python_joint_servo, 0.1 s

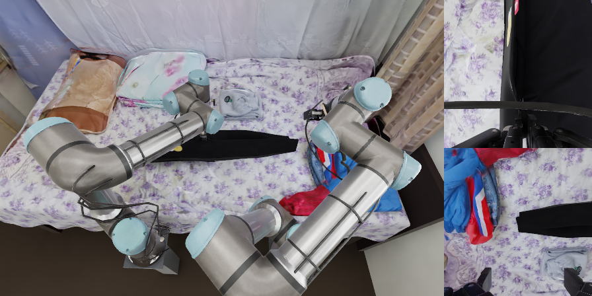R joints 44 -127 110 -94 -69 -42, 373 -357 422, 49 0 -87, 0 100 0, 88. L joints 51 -84 102 -102 -95 47, 448 79 194, -14 -1 -99, 99 8 -14, 9. Camera -190 -33 1071, 55 3 -83, 4 -100 -1
right.servo_j([0.773, -2.224, 1.925, -1.649, -1.207, -0.732])
right.gripper.move(0.088)
left.servo_j([0.895, -1.474, 1.780, -1.776, -1.666, 0.816])
left.gripper.move(0.009)

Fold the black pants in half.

left.servo_j([0.933, -1.412, 1.712, -1.733, -1.688, 0.858])
left.gripper.move(0.000)
